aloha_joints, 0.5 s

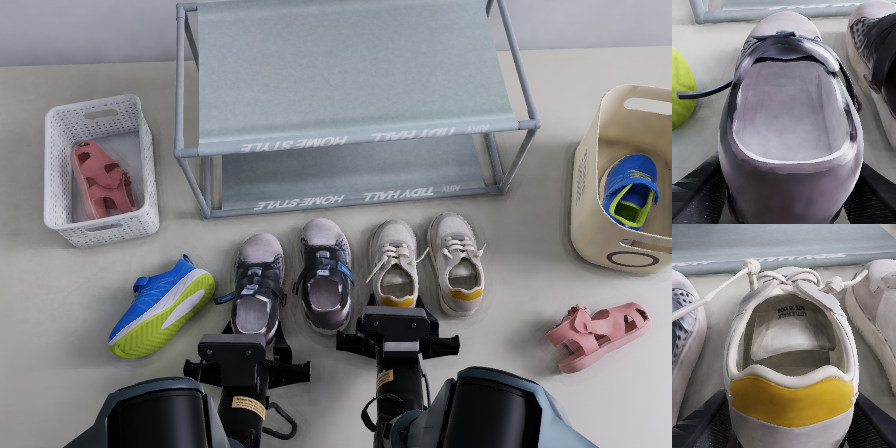R joints 76 128 -38 78 -59 -5, 271 -74 25, 89 -4 -46, -4 -100 1, 59. L joints -79 118 -21 -74 -61 -3, 232 125 26, 87 0 -50, -1 -100 -2, 62. Camera 9 8 855, 43 0 -90, 0 -100 0
[-1.387, 2.054, -0.372, -1.300, -1.071, -0.050, 0.62, 1.325, 2.230, -0.658, 1.359, -1.036, -0.079, 0.59]

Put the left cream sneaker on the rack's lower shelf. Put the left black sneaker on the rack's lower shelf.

[-1.100, 1.868, -0.439, -1.190, -0.996, 0.212, 0.21, 1.099, 2.040, -0.618, 1.178, -0.978, -0.221, 0.19]
